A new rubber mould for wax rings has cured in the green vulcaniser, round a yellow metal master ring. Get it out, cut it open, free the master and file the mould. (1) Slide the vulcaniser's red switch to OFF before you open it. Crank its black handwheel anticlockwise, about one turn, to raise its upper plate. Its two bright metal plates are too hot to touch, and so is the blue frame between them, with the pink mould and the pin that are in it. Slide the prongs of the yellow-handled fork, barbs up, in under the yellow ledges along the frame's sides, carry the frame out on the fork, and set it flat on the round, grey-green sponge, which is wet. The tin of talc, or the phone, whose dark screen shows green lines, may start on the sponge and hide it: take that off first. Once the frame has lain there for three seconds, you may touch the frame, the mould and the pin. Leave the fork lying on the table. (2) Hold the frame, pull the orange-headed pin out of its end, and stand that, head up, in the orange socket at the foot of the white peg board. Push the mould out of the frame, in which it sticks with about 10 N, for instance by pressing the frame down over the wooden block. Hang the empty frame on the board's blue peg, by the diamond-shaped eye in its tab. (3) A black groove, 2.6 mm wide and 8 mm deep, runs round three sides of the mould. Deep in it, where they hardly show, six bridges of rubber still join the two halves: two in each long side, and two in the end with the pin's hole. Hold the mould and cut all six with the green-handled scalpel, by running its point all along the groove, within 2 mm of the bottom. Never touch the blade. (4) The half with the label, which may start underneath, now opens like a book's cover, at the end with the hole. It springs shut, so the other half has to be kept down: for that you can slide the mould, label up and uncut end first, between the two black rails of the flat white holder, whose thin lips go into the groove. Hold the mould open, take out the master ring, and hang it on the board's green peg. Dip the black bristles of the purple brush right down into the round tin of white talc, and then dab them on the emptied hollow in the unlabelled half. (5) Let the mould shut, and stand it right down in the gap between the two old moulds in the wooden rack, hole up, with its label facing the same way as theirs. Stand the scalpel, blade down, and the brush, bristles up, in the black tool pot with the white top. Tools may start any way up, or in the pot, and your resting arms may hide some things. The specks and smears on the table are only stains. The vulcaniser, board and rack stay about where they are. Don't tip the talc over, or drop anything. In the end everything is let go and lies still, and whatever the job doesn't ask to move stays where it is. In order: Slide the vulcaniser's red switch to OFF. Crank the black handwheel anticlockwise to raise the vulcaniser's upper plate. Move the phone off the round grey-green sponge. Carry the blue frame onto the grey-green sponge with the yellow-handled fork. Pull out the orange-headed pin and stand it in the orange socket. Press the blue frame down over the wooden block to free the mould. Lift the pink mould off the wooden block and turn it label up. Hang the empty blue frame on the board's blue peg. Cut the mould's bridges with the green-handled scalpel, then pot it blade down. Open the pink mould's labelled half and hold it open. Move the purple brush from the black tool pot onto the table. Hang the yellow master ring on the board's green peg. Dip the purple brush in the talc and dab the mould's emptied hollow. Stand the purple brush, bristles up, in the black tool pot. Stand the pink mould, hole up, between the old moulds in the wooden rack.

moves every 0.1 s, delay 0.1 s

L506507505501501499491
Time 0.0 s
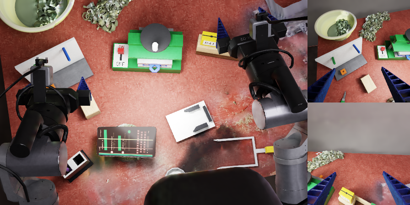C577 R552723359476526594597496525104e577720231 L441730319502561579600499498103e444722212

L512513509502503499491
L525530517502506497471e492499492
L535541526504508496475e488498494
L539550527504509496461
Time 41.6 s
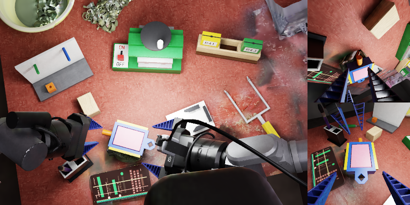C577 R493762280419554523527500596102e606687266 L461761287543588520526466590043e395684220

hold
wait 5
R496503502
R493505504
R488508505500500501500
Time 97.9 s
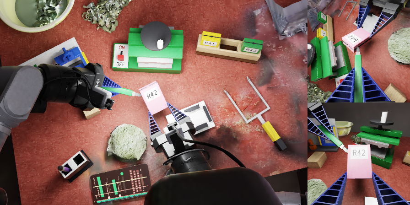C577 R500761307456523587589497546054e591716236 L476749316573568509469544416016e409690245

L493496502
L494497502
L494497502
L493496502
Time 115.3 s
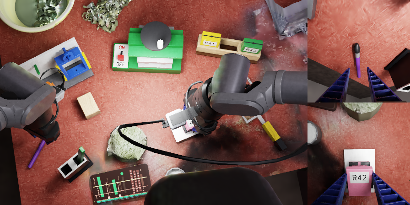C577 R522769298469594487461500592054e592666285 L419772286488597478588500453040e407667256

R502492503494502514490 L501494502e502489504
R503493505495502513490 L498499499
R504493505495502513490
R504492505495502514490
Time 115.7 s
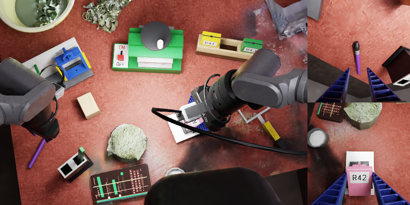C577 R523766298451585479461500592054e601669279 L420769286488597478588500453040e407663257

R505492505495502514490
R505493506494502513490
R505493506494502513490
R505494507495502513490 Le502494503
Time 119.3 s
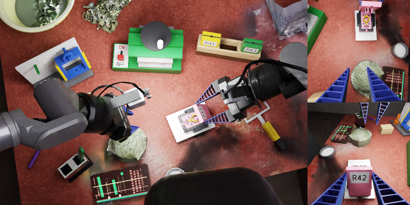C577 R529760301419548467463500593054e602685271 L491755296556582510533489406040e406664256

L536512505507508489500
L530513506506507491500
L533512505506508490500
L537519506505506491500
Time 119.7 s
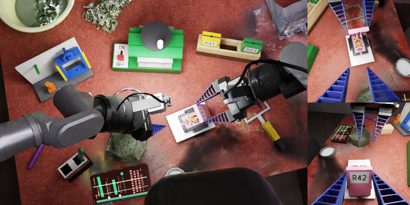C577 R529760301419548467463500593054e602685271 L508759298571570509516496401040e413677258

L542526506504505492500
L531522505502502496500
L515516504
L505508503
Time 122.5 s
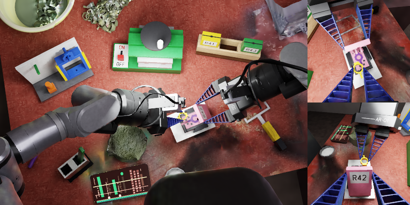C577 R529760301419548467463500593054e602685271 L517763301576564503502502400023e421687259

L443479513514511516490
L441481514515512517490
L440484513515513518490e480460496
L441485515515512518490e482463493
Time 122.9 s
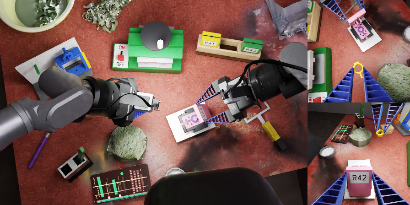C577 R529760301419548467463500593054e602685271 L492755306560580506483520404022e409671257

L440487514515512518490
L440487514515512518490
L439489514515512518490
L439490514515512518490
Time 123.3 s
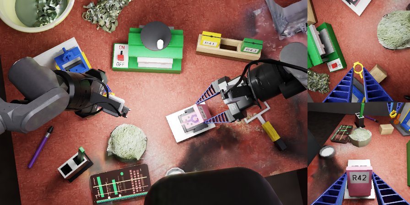C577 R529760301419548467463500593054e602685271 L466750312539591517459533415022e402658253

L438492514514512518490
L438493514514512518490
L440494514515511517490
L442497513514511516490
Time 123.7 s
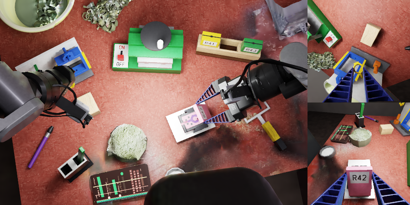C577 R529760301419548467463500593054e602685271 L440746319518593533435536433022e397652245

L458500507509508512490
L472500504506504508490
L488500502503502504490
L496501499
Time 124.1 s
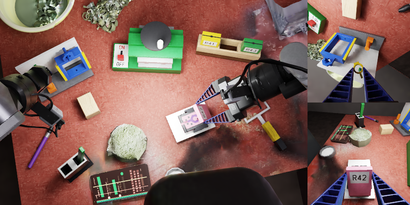C577 R529760301419548467463500593054e602685271 L424745323507590544424533445022e394650239

hold
hold
L499502501
L499503502
L496505506
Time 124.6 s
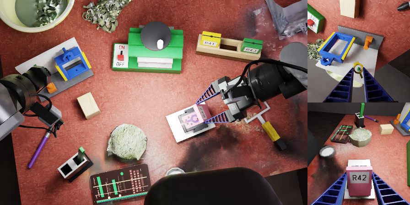C577 R529760301419548467463500593054e602685271 L424745323507590544423533445022e394650239

L494507510
L493507512
L493506512
L493505511
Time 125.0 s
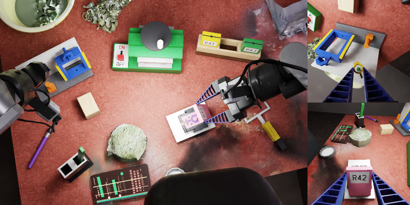C577 R529760301419548467463500593054e602685271 L422748327507590543423533445022e395652242

L493505511
L496504507
L498502503
L500501500500500500523
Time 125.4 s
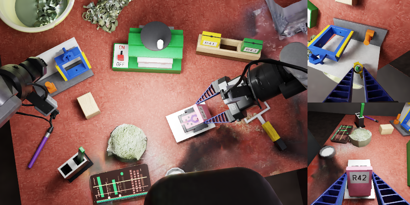C577 R529760301419548467463500593054e602685271 L420749330507590544423533445022e396653244

L500501500499500500523
L500501500499500500519
hold
hold
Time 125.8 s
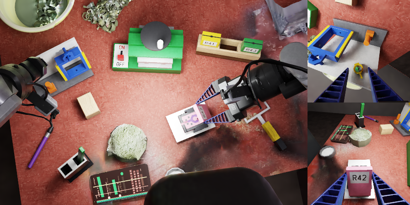C577 R529760301419548467463500593054e602685271 L420750330507590543424532444044e396653244

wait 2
L505500491
L510500483
L510503468496496494500
L508506459493491488500
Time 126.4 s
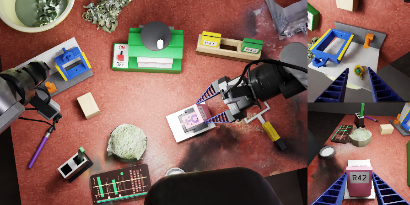C577 R529760301419548467463500593054e602685271 L422750326507590542425533443045e395652242

L500507462491486484500
L496508468489484481500
L490508473490482481500
L489508475491480482500
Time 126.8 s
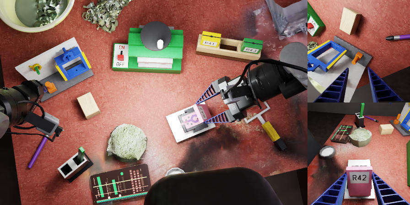C577 R529760301419548467463500593054e602685271 L423753310523592532448540425045e391650234

L490509475491480483500
L490509476492480483500
L490509477492479484500
L490510477493478485500
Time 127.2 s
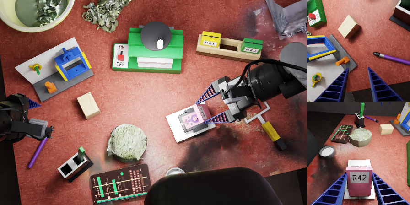C577 R529760301419548467463500593054e602685271 L421756300538587530483538409045e389650227

L491510478494477485500
L491511477494476486500
L491511479495476487496
L492511478495476486500
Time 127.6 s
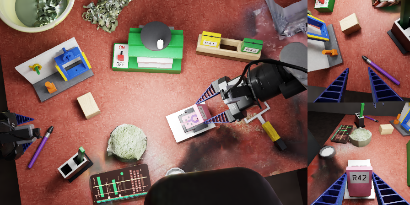C577 R529760301419548467463500593054e602685271 L418760291546580537523530407044e388652220

L492511478495475487500
L491511479495475488500
L494511479496475489500
L494512480497474490500
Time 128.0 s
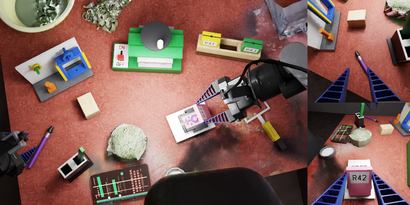C577 R529760301419548467463500593054e602685271 L415764283545574550560516422041e387654212

L496512479496475489500
L495511480496475490500
L496507486498482493500
L498504490498489495500
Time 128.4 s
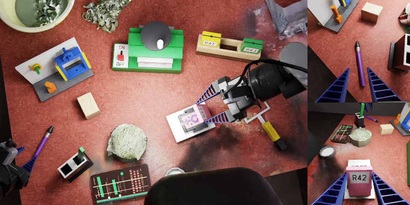C577 R529760301419548467463500593054e602685271 L413768276536570561585503447041e387658202

L498502497499495498500
hold
hold
hold
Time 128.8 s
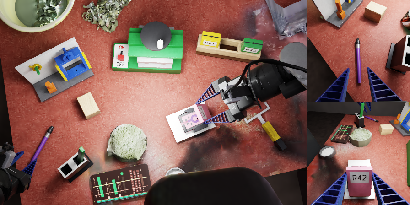C577 R529760301419548467463500593054e602685271 L413769275534570563588500453041e388660199

hold
L502506501500499500500
L504512503500498500500
L505519507
L505524509500499501500
L503519508
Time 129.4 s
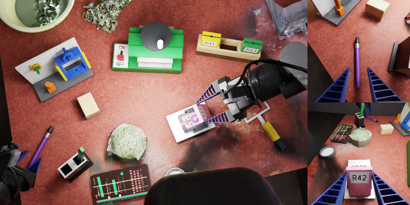C577 R529760301419548467463500593054e602685271 L414775276532570564589500455041e389666198

L502512505
L500506503500500500460
L500502501500500500460
L500500501500500500474
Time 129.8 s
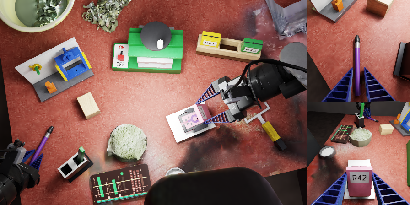C577 R529760301419548467463500593054e602685271 L415779278532570564590500456018e390671200

L500500501500500500490
L500500501500500500490
L500500500500500500490
L500493500
L500486500
L509471503495496499490
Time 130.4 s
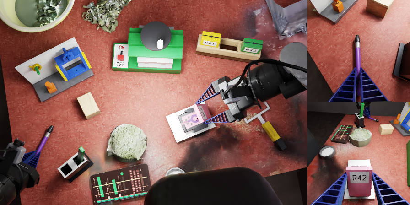C577 R529760301419548467463500593054e602685271 L415778278532570564590500455010e389669200

L518460505489493499490
L532453511483491498490
L539455512478489497490
L535462512484492498490
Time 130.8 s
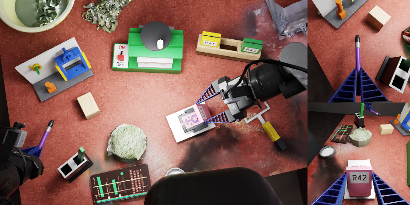C577 R529760301419548467463500593054e602685271 L422763280525582551595490470010e387654206

L526472509489495499490e501496513
L521478505489494499490
L521476509490495498490
L522479507489495498490
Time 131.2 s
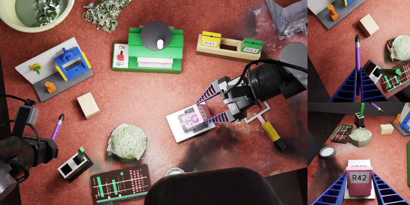C577 R529760301419548467463500593054e602685271 L433752283522591536597483484010e387651214

L523482505490494498490
L524484504490494497490
L523485503489495497490
L532479503484492495490
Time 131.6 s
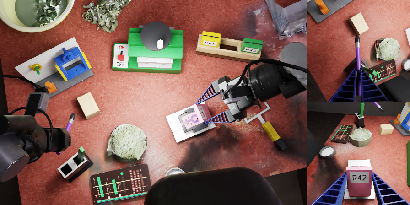C577 R529760301419548467463500593054e602685271 L442745283523595521597477496010e389658223

L542475502479489494490
L547475501478488494490
L548479498478488494490
L552490489478489494490e529526538
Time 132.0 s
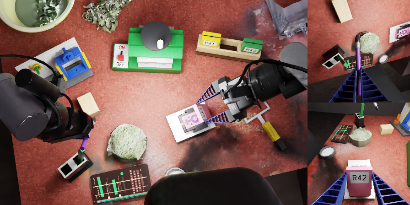C577 R529760301419548467463500593054e602685271 L460736282530595495594471520010e396668239

L556500482477489493490e530529530
L558506477476490493490
L557507476477490494490
L554516472480491496490
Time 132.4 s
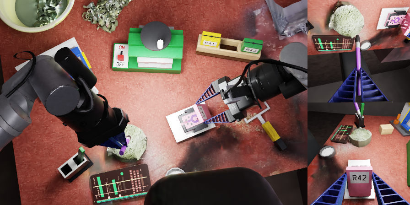C577 R529760301419548467463500593054e602685271 L484736274542586470585474545010e408680252

L550524469482493497490
L546529466483494498491
L543529468485494499491
L531521476489496499491
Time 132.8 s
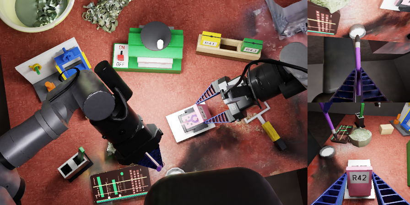C577 R529760301419548467463500593054e602685271 L505745262550574454579484559010e419691255

L520514484493498500491
L509507494497499500491
L503502497
hold
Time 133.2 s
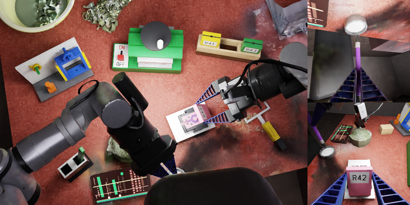C577 R529760301419548467463500593054e602685271 L512750256551569449577489562010e425697254

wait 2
L500502500498499499491
L501504500497500498491
L501505500497500498491
L501504499497500498491
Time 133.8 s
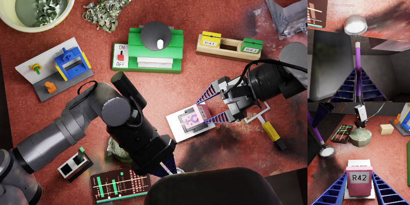C577 R529760301419548467463500593054e602685271 L513751256553567448577489563010e425697254

L500503499
hold
L500503499
L500506499
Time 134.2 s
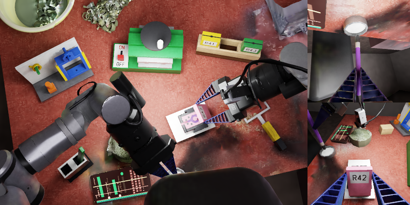C577 R529760301419548467463500593054e602685271 L513752256554565447577489563010e426698253

L500509499
L500509500
L500508500
L500506500
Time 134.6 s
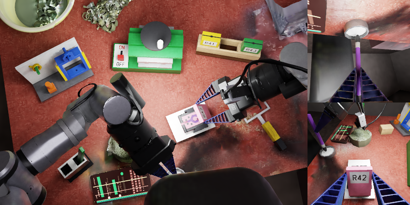C577 R529760301419548467463500593054e602685271 L513755256554565446577489563010e427699253

L500506499
L500506499
L500506500
L501505500
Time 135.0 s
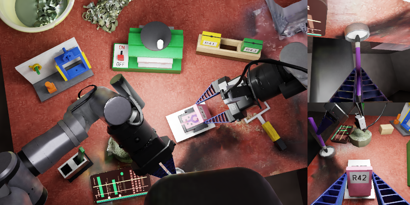C577 R529760301419548467463500593054e602685271 L513757256554565446577489563010e428700253

L500504500
L499504500
L499504500
L499504500
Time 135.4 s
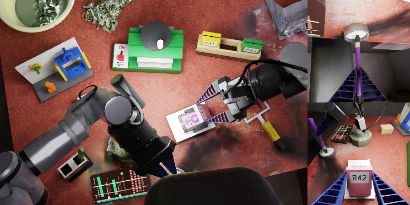C577 R529760301419548467463500593054e602685271 L513758256554565446577488563010e428700253

L499504500
L499504500
L499504500
L499504500
L499504500
L499504500
L499504500
L499504500
L499504500
L499504500
L499498500
L499492500
L499482503
L500475506502500499490
L503484532508496491490
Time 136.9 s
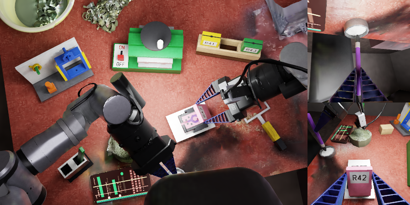C577 R529760301419548467463500593054e602685271 L513753256554565447576489564010e427699253

L506495555513492484491
L506502568513489483491
L508502570513489482491
L506502553510491487491e517508502
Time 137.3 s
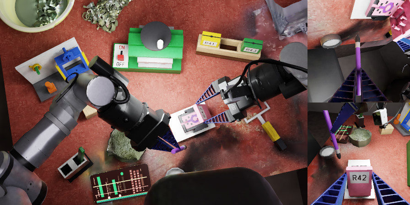C577 R529760301419548467463500593054e602685271 L515751279572559464564461566010e427699253

L503501535506493492491e514506501
L502500515502497495491
L500500505
hold
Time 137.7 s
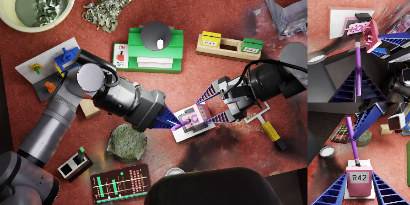C577 R529760301419548467463500593054e602685271 L516751291581553475554449567010e432701254

hold
hold
L503500501
L505503502
L510507504500501500490
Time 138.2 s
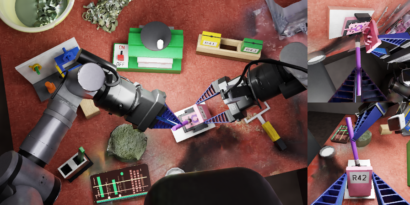C577 R529760301419548467463500593054e602685271 L517751291581553475554449567010e433701255

L512511505500501500490
L508507503
L502507502
L502508501
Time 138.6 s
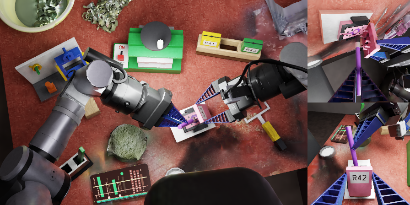C577 R529760301419548467463500593054e602685271 L521754293581552474554448566010e438701257

L502507500
L501505501
L500503501
L499502500
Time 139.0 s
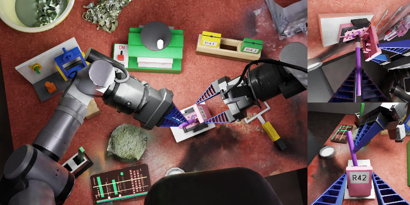C577 R529760301419548467463500593054e602685271 L522756293581552474554448566010e439701257

L498500499
L496498499
L495499499
L494499498
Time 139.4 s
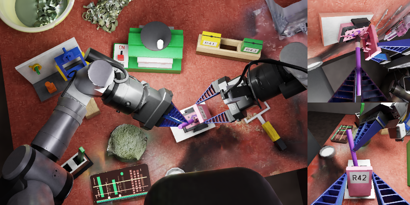C577 R529760301419548467463500593054e602685271 L521755293581553474555448566011e439701257

L495501498
L497504499
L498506499
L499504498
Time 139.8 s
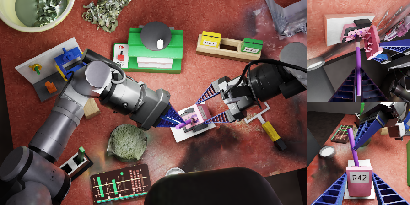C577 R529760301419548467463500593054e602685271 L519756293581553474555448566011e438701256

L499504498
L499505498
L499505498
L499505499
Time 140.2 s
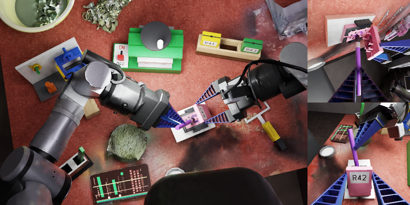C577 R529760301419548467463500593054e602685271 L519756293581552474554448566011e438701256

L498504499
L498504498
L498504498
L498504499
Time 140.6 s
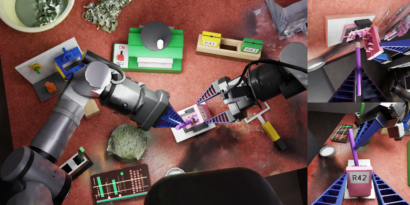C577 R529760301419549467463500593054e602685271 L520756292581552474554448566011e438701256

L498504499
L498504499
L499504499
L499504499
L499503500
L499503500
L498503499
L498503499
L499503500
L499503500
L498500499
L497497499
L492488497
R501502500 L488480496
